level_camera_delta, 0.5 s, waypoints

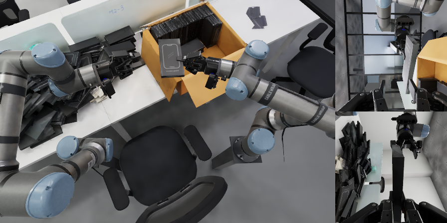R 41 649 508, -97 -3 22, 3 -100 2, 16. L -124 589 466, 90 6 43, -5 100 -3, 49. Camera 1109, -1 92 38, 100 2 0

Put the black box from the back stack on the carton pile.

R500500500500500500499 L453466506496477508485
